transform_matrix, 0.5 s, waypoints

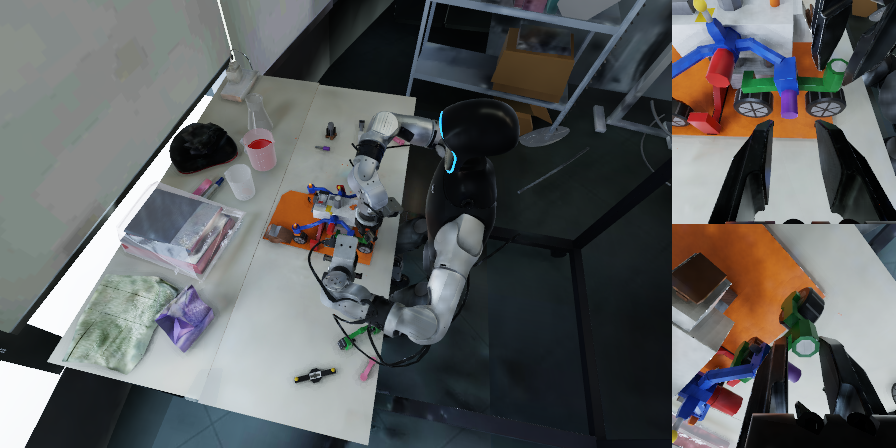R 199 67 109, 1 2 -100, -65 76 1, 18. L 240 119 110, -6 -84 -54, -100 8 -3, 25. Camera 200 532 902, 9 -53 -85, -99 -16 0
right matrix: -0.763 -0.646 0.009 0.199 -0.646 0.763 0.021 0.067 -0.021 0.010 -1.000 0.109; gripper: 0.018
left matrix: -0.067 -0.996 -0.056 0.240 -0.532 0.083 -0.842 0.119 0.844 -0.027 -0.536 0.110; gripper: 0.025

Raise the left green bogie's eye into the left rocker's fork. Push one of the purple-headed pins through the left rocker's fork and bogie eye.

right gripper: 0.000
left matrix: -0.520 -0.829 0.204 0.246 -0.622 0.204 -0.756 0.149 0.586 -0.520 -0.622 0.122; gripper: 0.026
